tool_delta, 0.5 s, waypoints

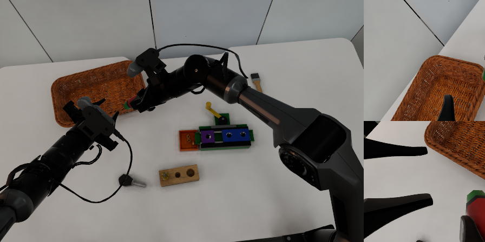R -110 624 313, -72 70 1, 44 44 78, 26. L -184 619 287, 32 47 82, 68 49 -55, 39. Camera 846, 0 92 38, 100 0 0

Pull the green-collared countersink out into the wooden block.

R509574383430531445474 L494456475518472394501
